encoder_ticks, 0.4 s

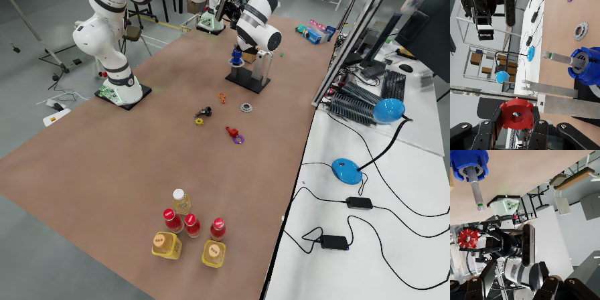R joints 11 35 13 -85 61 78 72, 438 -71 350, -72 66 -19, -69 -68 26, 60. L joints -18 0 -37 -141 136 137 -76, 430 74 282, 87 -41 -27, -34 -11 -93, 40. Camera 834 -1081 767, -20 53 -83, 89 44 6
2179,2446,2192,1082,2739,2936,2862,60,1841,2048,1625,441,3590,3610,1182,40

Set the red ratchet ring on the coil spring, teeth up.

2206,2481,2220,1075,2796,2966,2912,61,1799,2007,1585,396,3599,3495,1098,0
